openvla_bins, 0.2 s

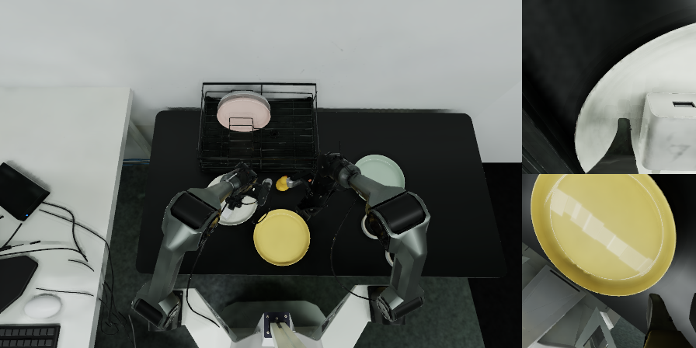R 147 124 1008, -17 67 72, 80 -34 50, 20. L -78 66 1108, -15 27 95, -37 88 -31, 60. Camera 1094, 0 -34 -94

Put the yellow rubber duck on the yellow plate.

121 111 126 154 133 140 53 119 123 101 128 125 123 153
